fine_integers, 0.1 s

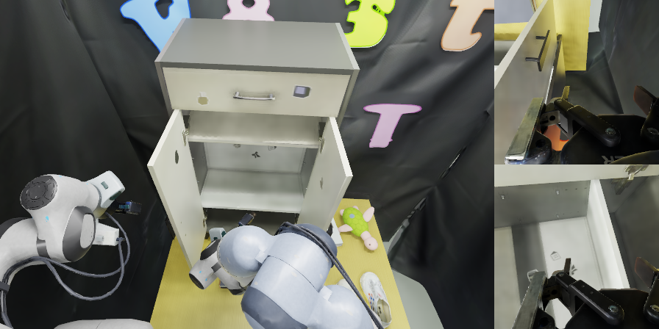R 489 -44 403, 84 -50 -23, -14 21 -97, 88. L 347 360 653, 48 0 -88, 0 100 0, 87. Camera -111 -54 1354, 69 4 -72, 6 -100 0
48856,-4434,40317,-9114,18270,-13649,8759,34674,35965,65311,-58,26391,-25,8739

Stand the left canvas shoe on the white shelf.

43466,-7421,39554,-8479,20471,-12799,8775,34674,35965,65315,-57,26390,-24,8742
